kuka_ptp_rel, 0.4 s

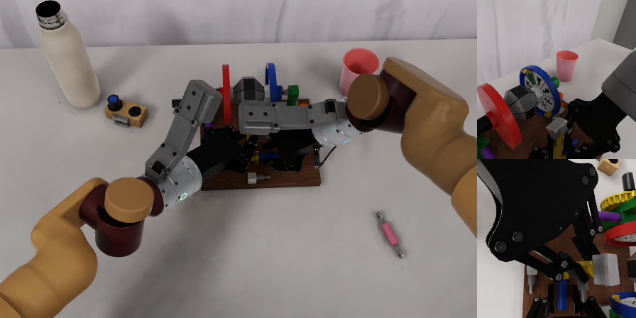R joints 79 12 -100 -36 35 1 48, 616 -37 36, 23 50 -83, 97 -1 26, 20. L joints -55 34 74 -73 -64 8 -7, 617 -2 93, 64 -67 -38, -71 -70 3, 13. Camera 172 42 774, 51 -3 -86, -6 -100 0

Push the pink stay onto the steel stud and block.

R: PTP_REL {A1 1.94, A2 4.25, A3 0.24, A4 -6.55, A5 0.15, A6 2.47, A7 -0.12}
L: GRIP(0.0)
